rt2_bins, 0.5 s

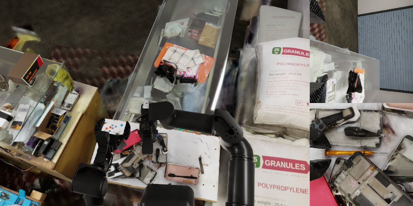R 411 67 18, 0 0 -100, 0 100 0, 20. L 478 219 139, 96 -16 -25, -17 -98 -2, 105. Camera 11 25 1134, 48 1 -87, -1 -100 -2

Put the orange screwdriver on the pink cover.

0 128 128 126 128 129 129 255 128 128 128 128 128 128 0
